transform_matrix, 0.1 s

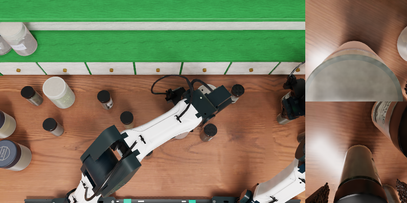R 305 -446 74, 0 0 -100, 21 -98 0, 71. L 271 -62 105, 24 10 -97, 43 -90 1, 102. Camera 31 32 906, 36 0 -93, 0 -100 0
right matrix: 0.977 0.213 -0.004 0.305 0.213 -0.977 0.003 -0.446 -0.003 -0.003 -1.000 0.074; gripper: 0.071
left matrix: 0.870 0.431 0.240 0.271 0.419 -0.902 0.100 -0.062 0.260 0.014 -0.966 0.105; gripper: 0.102

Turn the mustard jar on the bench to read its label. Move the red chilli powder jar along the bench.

right matrix: 0.977 0.213 -0.004 0.305 0.213 -0.977 0.003 -0.446 -0.003 -0.004 -1.000 0.074; gripper: 0.072
left matrix: 0.876 0.431 0.216 0.270 0.412 -0.902 0.127 -0.061 0.250 -0.022 -0.968 0.088
